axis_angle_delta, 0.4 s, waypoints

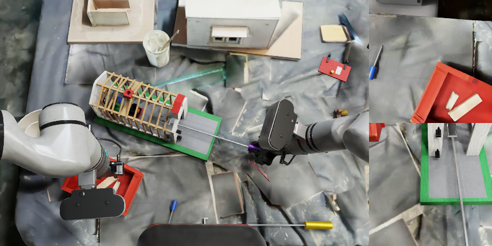R 316 -165 54, 14 40 -91, 94 -33 0, 18. L 241 177 122, 2 5 -100, -7 100 5, 32. Camera 108 2 853, 32 1 -95, 0 -100 -1

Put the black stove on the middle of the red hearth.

right position: -1.9 -10.2 0.1; rotation: 0.64 -0.27 -0.72 3.7; gripper: 0.0
left position: 0.0 0.0 0.0; gripper: 3.2
